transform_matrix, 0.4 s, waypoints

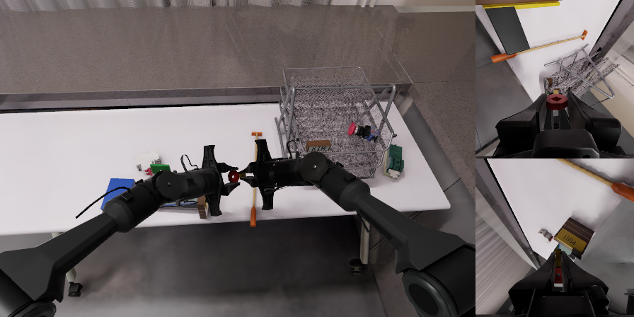R 374 -43 176, 41 61 -68, -83 -7 -56, 8. L 364 -12 187, 47 -64 -60, 82 7 57, 30. Camera 7 -2 773, 57 -4 -82, -4 -100 1
right matrix: 0.389 -0.825 0.409 0.374 -0.793 -0.073 0.605 -0.043 -0.470 -0.560 -0.683 0.176; gripper: 0.008
left matrix: 0.320 0.821 0.473 0.364 0.763 0.073 -0.643 -0.012 -0.562 0.567 -0.603 0.187; gripper: 0.030

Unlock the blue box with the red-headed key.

right matrix: 0.391 -0.823 0.411 0.374 -0.793 -0.075 0.605 -0.043 -0.467 -0.562 -0.682 0.176; gripper: 0.024
left matrix: 0.317 0.824 0.470 0.362 0.758 0.077 -0.648 -0.012 -0.570 0.561 -0.600 0.188; gripper: 0.000
